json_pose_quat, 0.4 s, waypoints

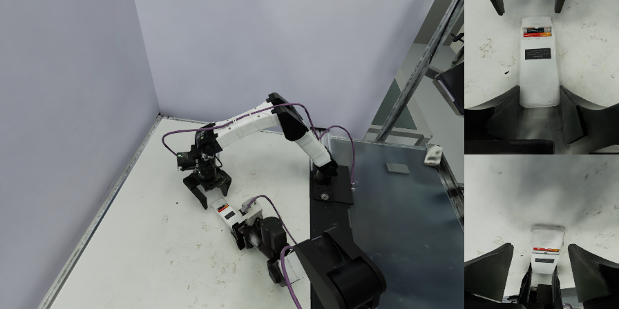R 389 -122 42, 3 3 -100, -62 -79 -4, 76. L 281 -43 18, 69 -63 -36, -67 -74 1, 54. Camera 234 381 826, 12 -67 -73, -98 -19 1
{"right": {"position": [0.389, -0.122, 0.042], "rotation": [0.018, -0.945, 0.327, -0.010], "gripper": 0.076}, "left": {"position": [0.281, -0.043, 0.018], "rotation": [0.208, 0.769, -0.296, 0.527], "gripper": 0.054}}

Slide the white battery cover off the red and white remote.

{"right": {"position": [0.378, -0.127, 0.013], "rotation": [-0.005, -0.944, 0.328, 0.018]}, "left": {"position": [0.272, -0.030, -0.007], "rotation": [0.182, 0.791, -0.313, 0.493], "gripper": 0.020}}
